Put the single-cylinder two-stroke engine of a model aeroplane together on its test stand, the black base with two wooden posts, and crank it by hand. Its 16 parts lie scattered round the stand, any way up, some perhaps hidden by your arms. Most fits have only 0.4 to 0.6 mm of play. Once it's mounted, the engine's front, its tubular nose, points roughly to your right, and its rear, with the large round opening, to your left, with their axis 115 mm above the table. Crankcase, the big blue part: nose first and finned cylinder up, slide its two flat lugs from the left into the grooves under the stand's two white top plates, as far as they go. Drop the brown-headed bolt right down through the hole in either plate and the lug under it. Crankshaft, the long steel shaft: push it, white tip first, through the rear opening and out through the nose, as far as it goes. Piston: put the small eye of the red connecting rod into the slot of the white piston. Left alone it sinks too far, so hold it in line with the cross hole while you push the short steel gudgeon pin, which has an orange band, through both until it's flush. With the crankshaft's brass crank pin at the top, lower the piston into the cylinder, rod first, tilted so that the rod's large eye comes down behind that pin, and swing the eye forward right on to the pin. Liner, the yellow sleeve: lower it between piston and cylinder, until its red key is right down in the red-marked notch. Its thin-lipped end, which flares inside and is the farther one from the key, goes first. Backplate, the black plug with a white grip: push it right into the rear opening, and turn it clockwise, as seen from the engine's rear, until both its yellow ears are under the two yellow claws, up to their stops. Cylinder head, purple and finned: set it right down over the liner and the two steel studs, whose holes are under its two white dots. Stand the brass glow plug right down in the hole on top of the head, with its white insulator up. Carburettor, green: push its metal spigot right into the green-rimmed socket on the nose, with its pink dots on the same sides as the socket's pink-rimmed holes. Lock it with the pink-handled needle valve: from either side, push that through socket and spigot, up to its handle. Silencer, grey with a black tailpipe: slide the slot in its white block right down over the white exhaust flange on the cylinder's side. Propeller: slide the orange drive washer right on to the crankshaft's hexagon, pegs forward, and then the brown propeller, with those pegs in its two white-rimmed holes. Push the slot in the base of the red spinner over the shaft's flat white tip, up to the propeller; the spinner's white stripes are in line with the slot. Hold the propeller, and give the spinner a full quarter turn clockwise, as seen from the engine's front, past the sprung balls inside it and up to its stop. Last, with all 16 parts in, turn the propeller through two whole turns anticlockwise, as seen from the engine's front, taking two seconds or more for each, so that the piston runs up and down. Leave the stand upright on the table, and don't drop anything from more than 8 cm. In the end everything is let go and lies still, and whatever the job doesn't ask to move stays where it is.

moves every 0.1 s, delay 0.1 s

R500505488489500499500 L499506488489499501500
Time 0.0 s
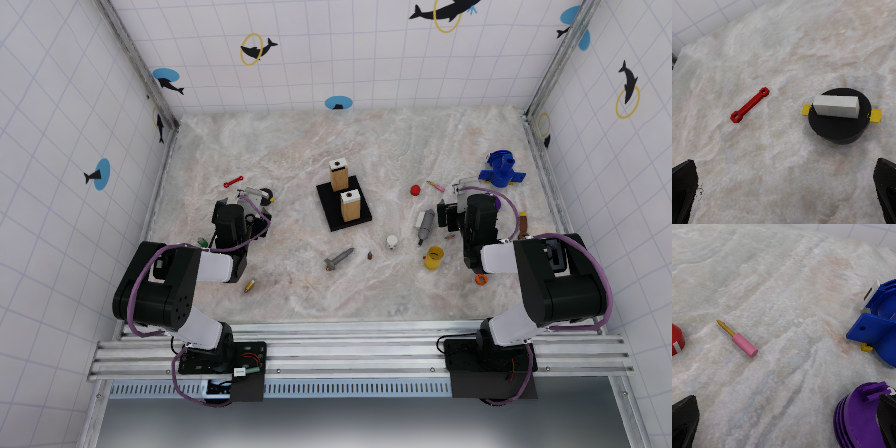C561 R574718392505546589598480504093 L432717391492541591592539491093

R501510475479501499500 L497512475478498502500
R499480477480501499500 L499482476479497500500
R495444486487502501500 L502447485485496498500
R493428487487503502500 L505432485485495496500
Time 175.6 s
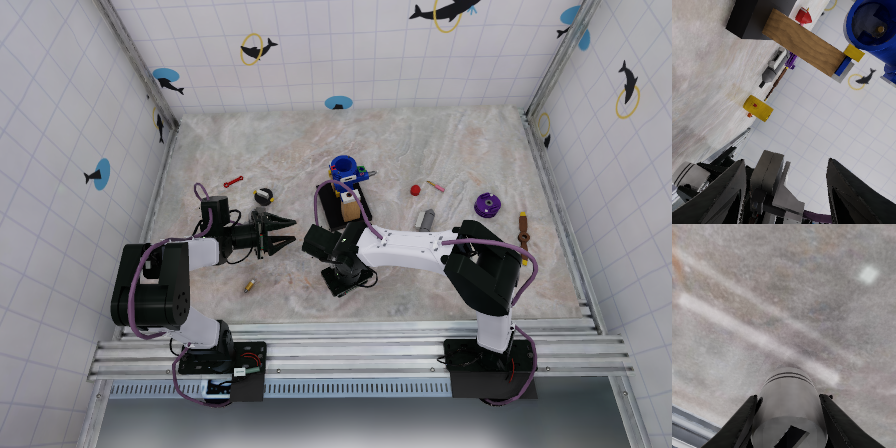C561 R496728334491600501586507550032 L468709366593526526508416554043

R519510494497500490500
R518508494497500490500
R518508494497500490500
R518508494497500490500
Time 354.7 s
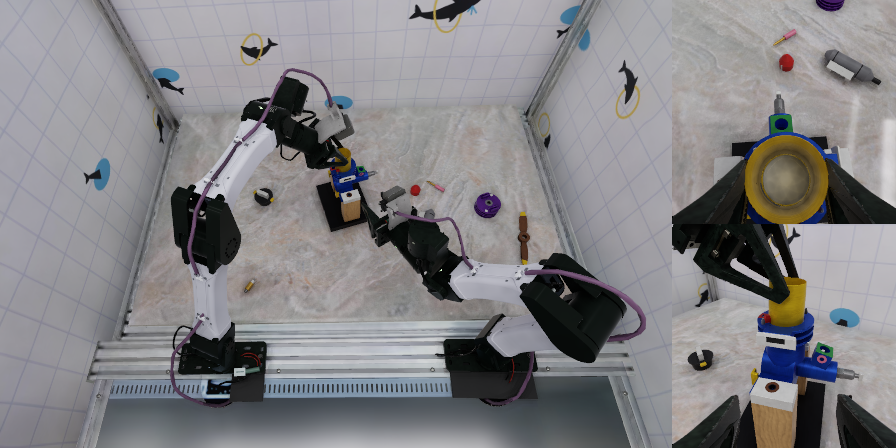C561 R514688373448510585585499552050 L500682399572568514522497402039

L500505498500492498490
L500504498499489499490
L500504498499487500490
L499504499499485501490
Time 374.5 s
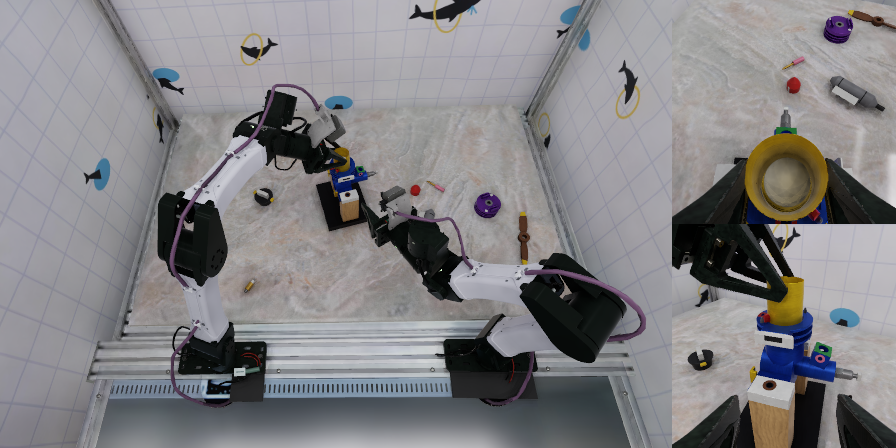C561 R514688373448510585585499552051 L499682400580556521528496404039

L500502499500519500490
L499502498501523500490
L498502497503511499490
L500502496503500498490
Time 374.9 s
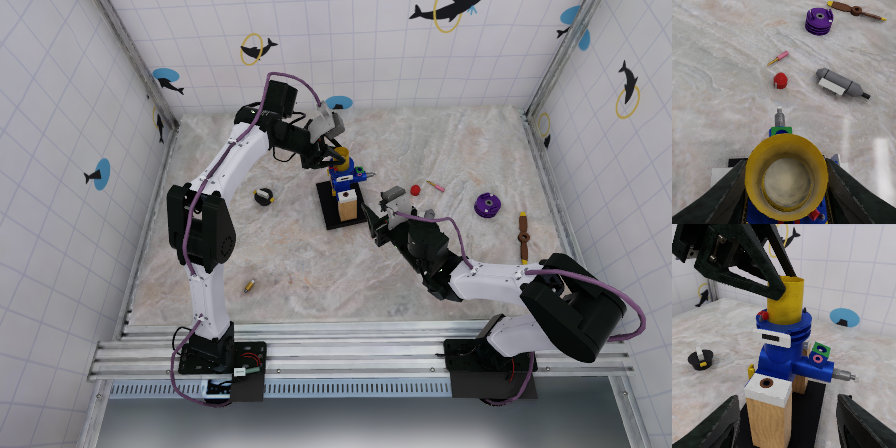C561 R514688373448510585585499552051 L499682400581558509515494401039

L502502496503489498490
L503501497502483500490
L501500500501479501490
L501500500499477502490
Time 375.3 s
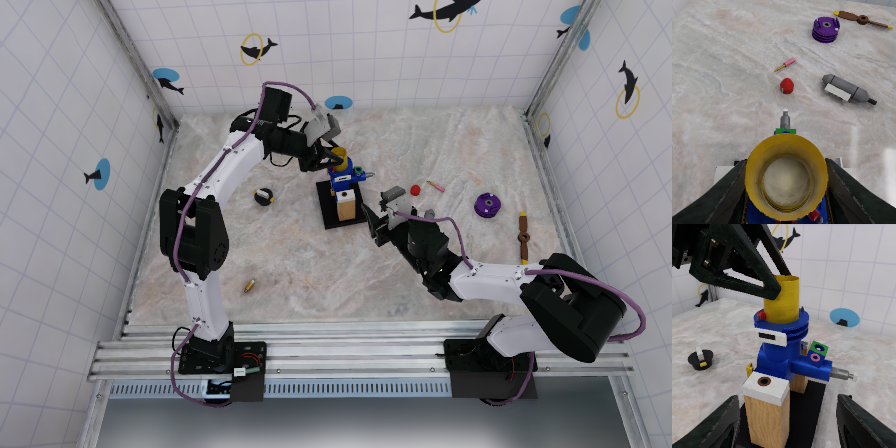C561 R514688373448510585585499552051 L498682400583554517522497403039

L501500500498476502490
L500500500497474502490
L500500499496485502490
L500501499497499502490
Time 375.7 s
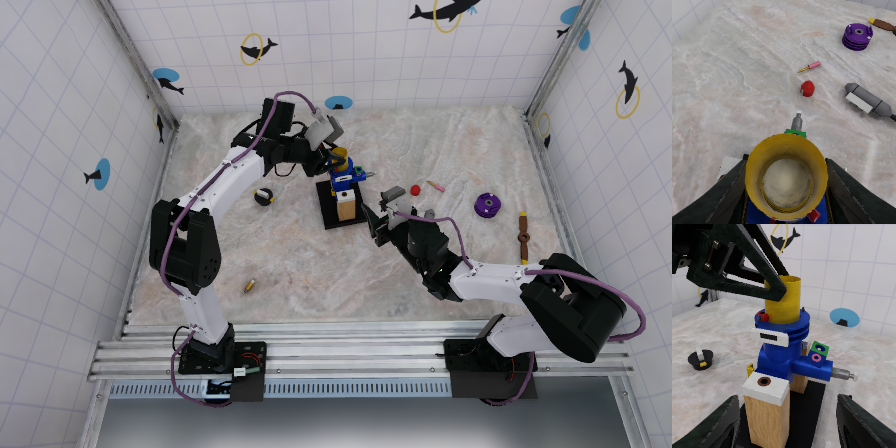C561 R514688373448510585585499552051 L498682401577554533541498409039

L500501499498511502490
L503501497499518501490
L503501496500516501490
L502501496501511500490
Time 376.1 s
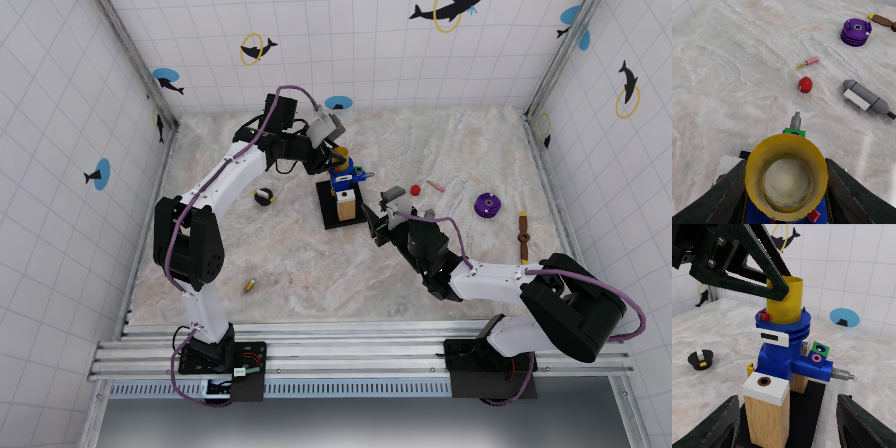C561 R514688373448510585585499552051 L498682401578557528536495407039

L503501496502508500490
L503501496502506500490
L500500500500500500490
hold
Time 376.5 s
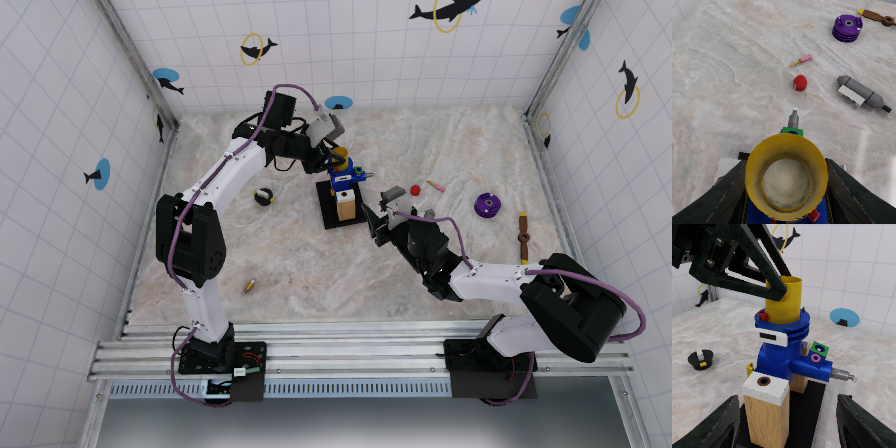C561 R514688373448510585585499552051 L498682401579557525532496405039

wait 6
L500501500501501500490
L501502499501502500490
L501504499502503499490
L501505499502504499490
L502507498502505499490
L502508498502506499490
L502509498503506499490
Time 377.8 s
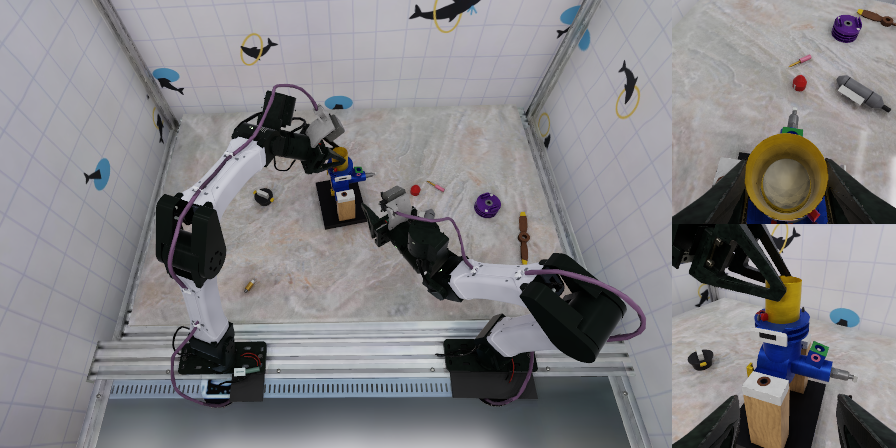C561 R514688373448510585585499552051 L498682401579556524532496405039

L502511498503507499490
L502512498503506499490
L503513498503506500490
L503515498503506500490
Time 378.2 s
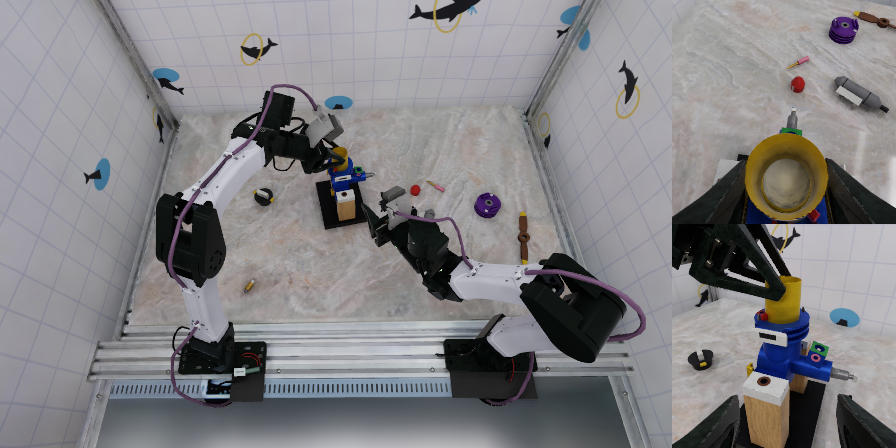C561 R514688373448510585585499552051 L498682401580555523531496405039

L503516498503505501490
L503517498503505501490
L503519498503505501490
L500500500500500500490
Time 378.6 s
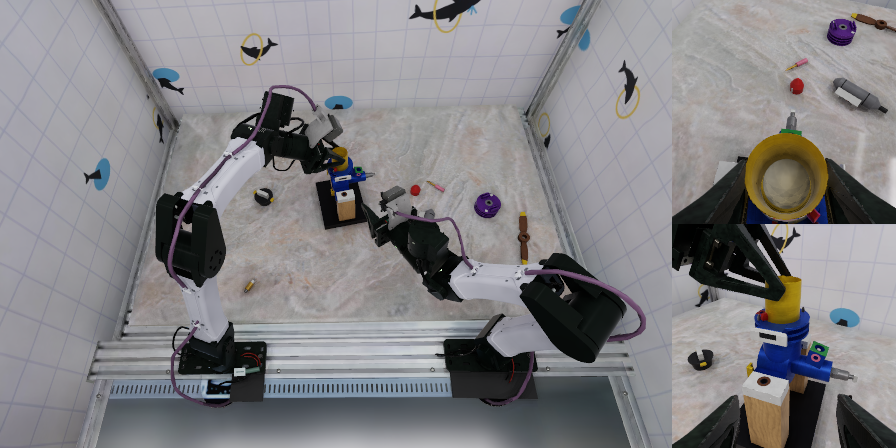C561 R514688373448510585585499552051 L498682401581554523530496405039

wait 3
L500498500501500500490
L500496500502500499490
L500495499503500498490
L500494499503500497490
L499493498503500497490
